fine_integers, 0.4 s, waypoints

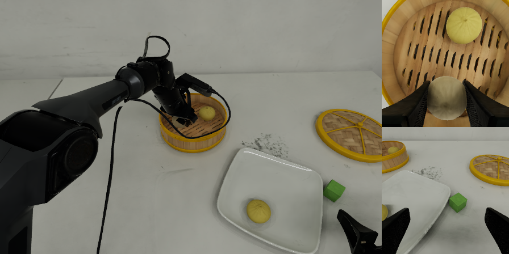R 168 -287 113, 91 8 -41, 7 -100 -3, 100. L 483 72 74, 30 -21 -93, -68 -74 -5, 42. Camera 23 47 513, 69 0 -72, -2 -100 -2
16762,-28650,11310,-25866,-706,-16733,9980,48330,7152,7390,27920,-11013,5493,4242

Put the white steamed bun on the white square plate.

16763,-28651,11310,-25866,-706,-16734,9980,47523,6136,12000,27957,-10882,5676,3604
